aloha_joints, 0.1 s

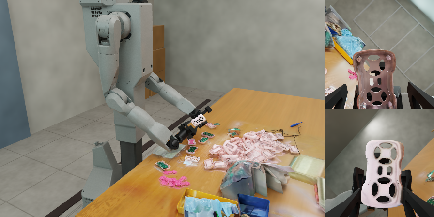R joints 4 3 1 59 -33 -7 82, 448 -1 174, 41 82 40, 69 0 -72, 52. L joints 0 10 -13 -64 37 15 78, 469 29 193, 24 -94 24, -69 1 73, 75. Torso joints -82. Base. Camera 833 -1637 885, -32 88 -34, 94 34 0
[0.001, 0.172, -0.226, -1.111, 0.644, 0.256, 1.356, 0.84, 0.075, 0.052, 0.021, 1.032, -0.575, -0.129, 1.432, 0.58, -0.082, 0.000, 0.000, 0.000]

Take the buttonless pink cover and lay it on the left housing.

[0.000, 0.143, -0.217, -1.091, 0.672, 0.270, 1.356, 0.83, 0.075, 0.052, 0.021, 1.032, -0.575, -0.129, 1.432, 0.52, -0.082, 0.000, 0.000, 0.000]
